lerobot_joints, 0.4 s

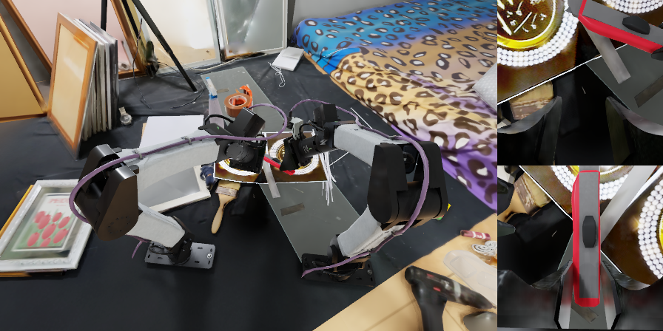R joints 12 89 57 -32 -41 -24, 294 -68 110, 20 71 -67, 76 -55 -36, 28. L joints -38 75 54 -33 -7 -22, 257 42 130, 54 -26 -80, -27 -95 13, 48. Camera -194 10 722, 61 6 -79, 10 -100 0
{"right_j1.pos": 11.6, "right_j2.pos": 88.8, "right_j3.pos": 57.4, "right_j4.pos": -32.1, "right_j5.pos": -41.3, "right_j6.pos": -24.1, "right_grip.pos": 33, "left_j1.pos": -37.7, "left_j2.pos": 74.7, "left_j3.pos": 54.0, "left_j4.pos": -33.0, "left_j5.pos": -7.1, "left_j6.pos": -22.1, "left_grip.pos": 55}

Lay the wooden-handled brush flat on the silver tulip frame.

{"right_j1.pos": 11.6, "right_j2.pos": 88.8, "right_j3.pos": 57.4, "right_j4.pos": -32.5, "right_j5.pos": -41.0, "right_j6.pos": -24.1, "right_grip.pos": 0, "left_j1.pos": -37.6, "left_j2.pos": 68.7, "left_j3.pos": 51.4, "left_j4.pos": -47.8, "left_j5.pos": -11.0, "left_j6.pos": -26.6, "left_grip.pos": 55}
